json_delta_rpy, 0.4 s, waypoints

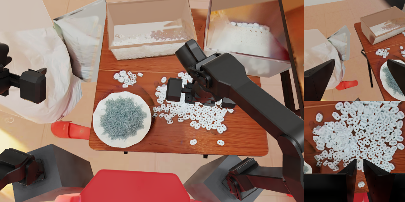R 229 -176 107, 16 -2 -99, -8 -100 1, 8. L 221 253 280, 73 -18 -65, -26 -96 -3, 86. Camera -34 -50 774, 35 1 -94, 5 -100 1

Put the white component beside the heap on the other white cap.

{"right": {"position": {"x": -80.9, "y": -77.3, "z": -35.7}, "rotation": {"roll": 0.0, "pitch": -0.3, "yaw": 7.0}, "grip": 0.05}, "left": {"position": {"x": 0.0, "y": -0.1, "z": 0.0}}}
